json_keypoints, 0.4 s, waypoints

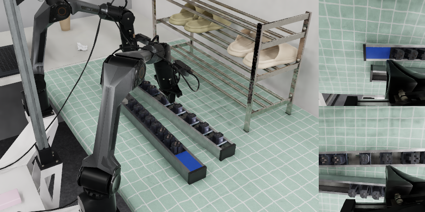R 395 -25 96, 28 6 -96, 5 -100 -5, 0. L 388 266 101, 9 0 -100, 6 -100 1, 0. Camera -214 -938 777, 44 72 -54, 85 -52 0
{"right": {"points": [361.4, -32.5, 210.8, 394.1, -15.2, 96.2, 395.2, -35.2, 95.2]}, "left": {"points": [377.7, 266.3, 220.1, 388.8, 256.0, 100.6, 387.5, 276.0, 100.5]}}

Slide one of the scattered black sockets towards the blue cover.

{"right": {"points": [366.9, -14.3, 207.3, 404.7, 5.9, 94.8, 406.0, -14.0, 93.4]}, "left": {"points": [385.1, 275.2, 214.2, 393.7, 266.3, 94.4, 392.6, 286.2, 94.5]}}
